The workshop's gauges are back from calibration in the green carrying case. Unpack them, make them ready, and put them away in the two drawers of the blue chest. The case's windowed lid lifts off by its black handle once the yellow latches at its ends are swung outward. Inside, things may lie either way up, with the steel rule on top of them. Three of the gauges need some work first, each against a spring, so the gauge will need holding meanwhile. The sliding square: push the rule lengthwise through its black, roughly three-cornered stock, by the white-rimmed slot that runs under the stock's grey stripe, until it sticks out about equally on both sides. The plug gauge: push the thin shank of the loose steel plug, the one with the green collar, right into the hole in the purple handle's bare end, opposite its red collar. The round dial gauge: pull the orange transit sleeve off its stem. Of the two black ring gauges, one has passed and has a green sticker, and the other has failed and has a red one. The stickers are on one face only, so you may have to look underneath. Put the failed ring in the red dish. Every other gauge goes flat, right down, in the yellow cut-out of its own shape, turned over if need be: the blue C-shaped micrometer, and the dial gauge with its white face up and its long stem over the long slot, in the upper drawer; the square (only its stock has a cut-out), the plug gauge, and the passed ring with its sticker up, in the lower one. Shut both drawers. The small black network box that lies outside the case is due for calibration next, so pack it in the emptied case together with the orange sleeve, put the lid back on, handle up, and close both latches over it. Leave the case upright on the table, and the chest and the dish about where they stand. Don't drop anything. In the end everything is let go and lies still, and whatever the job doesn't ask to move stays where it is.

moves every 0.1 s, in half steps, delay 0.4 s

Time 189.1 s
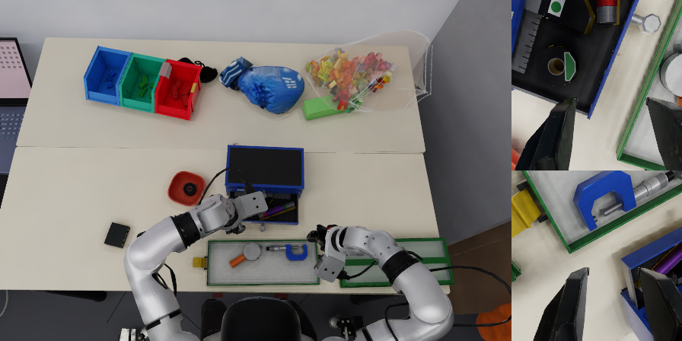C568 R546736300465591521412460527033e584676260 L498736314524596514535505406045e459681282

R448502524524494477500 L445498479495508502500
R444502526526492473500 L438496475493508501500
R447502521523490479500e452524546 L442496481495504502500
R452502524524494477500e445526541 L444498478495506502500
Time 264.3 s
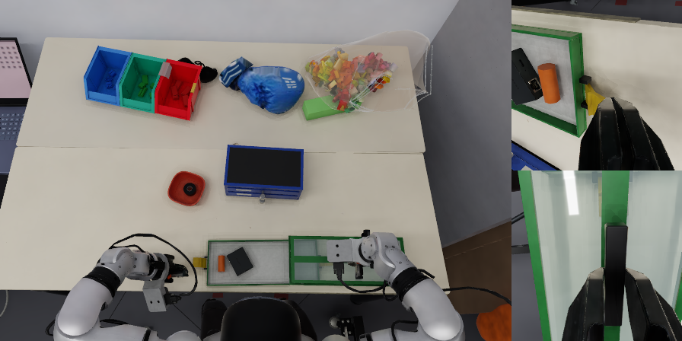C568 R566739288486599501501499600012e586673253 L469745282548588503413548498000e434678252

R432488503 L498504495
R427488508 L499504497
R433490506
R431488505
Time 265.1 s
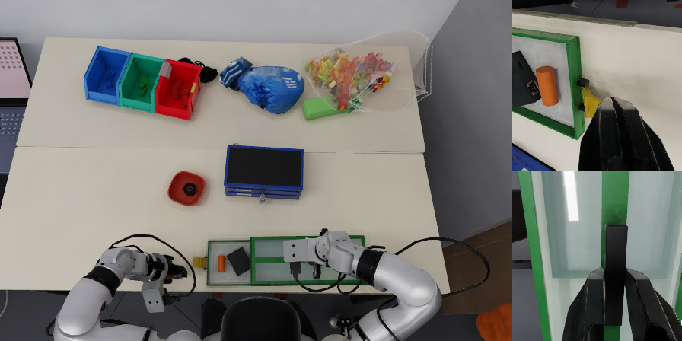C568 R543739289486599501501499600012e577671268 L469745282549587502413549498000e434678252

R434488507
R445490508505500503490
R452496508
R450498504
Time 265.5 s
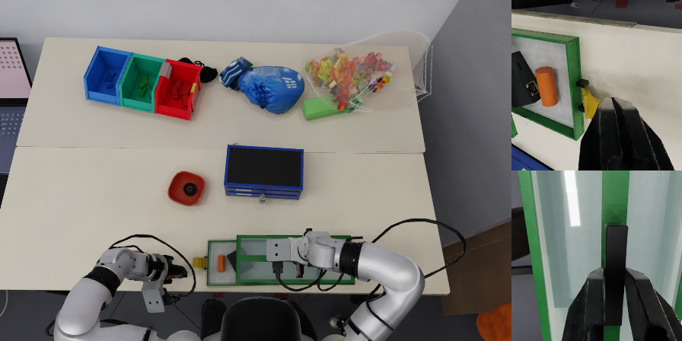C568 R533740288486599501499499600012e571672273 L469746282549587502413549498000e434678252

R464496507
R469496506
R474498506
R473500503
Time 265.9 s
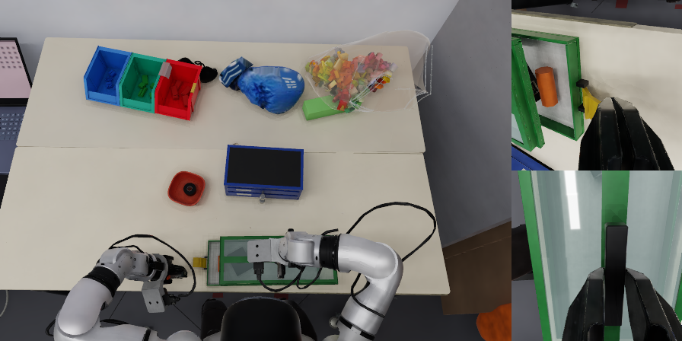C568 R524740288486599501499499600012e564674279 L469746282549587502413549498000e434678252

R475498504
R477498505
R477498505
R477498504
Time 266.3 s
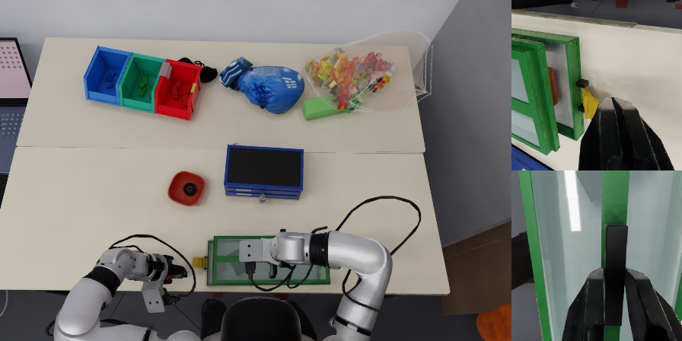C568 R520742289486599501499499600012e560676281 L469746282549587502413549498000e434678252

R482494504
R486490504
R489488503
R490488501503496504490
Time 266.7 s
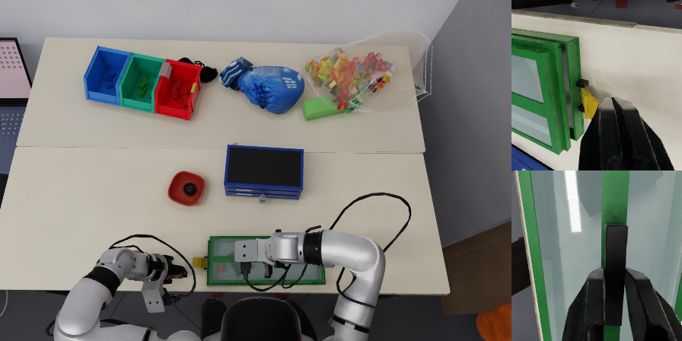C568 R517744289487599501499499600012e557677282 L469746282549587502413549498000e434678252

R490490501
R489490503503496504490
R492490502
R495492502
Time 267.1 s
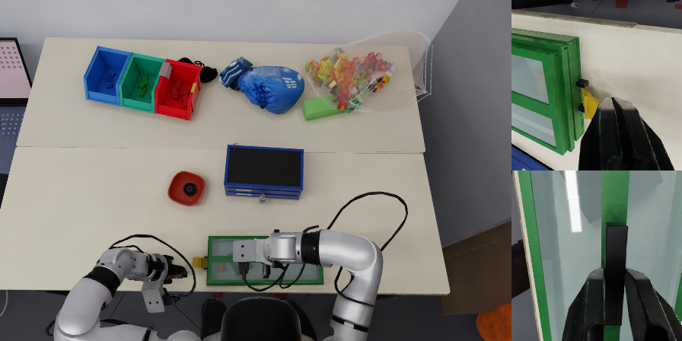C568 R517744289486599501500499600012e556678282 L469746282549587502413549498000e434678252

R496494503
R498498503
hold
hold
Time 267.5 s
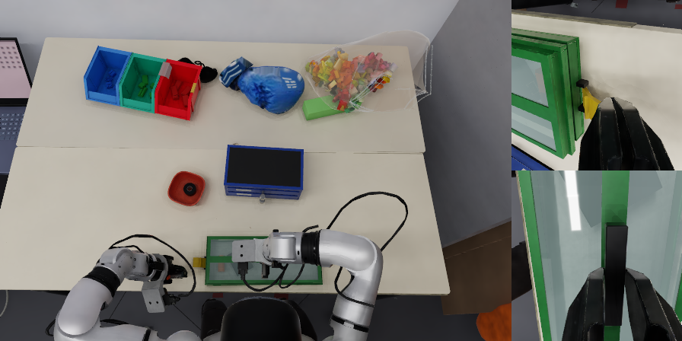C568 R516743289485599501499499600012e556678282 L469746282549587502413549498000e434678252

hold
hold
R500500500
R501502498
